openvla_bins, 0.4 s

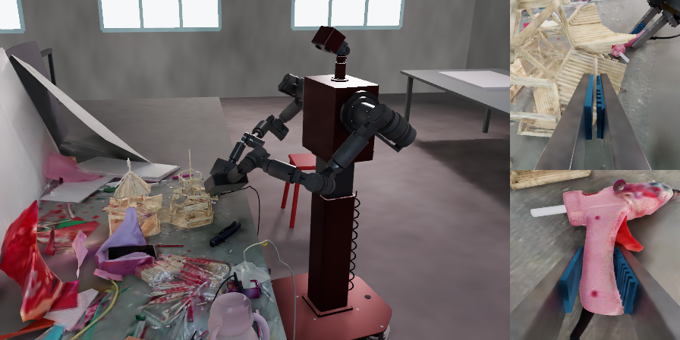R -182 114 2230, -46 87 -16, -71 -25 66, 27. L -165 91 1987, -46 36 81, 85 -8 51, 3. Camera 888, 0 -94 -34

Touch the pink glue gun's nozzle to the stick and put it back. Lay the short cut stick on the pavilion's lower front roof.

128 128 128 128 128 128 0 128 127 129 128 128 128 0
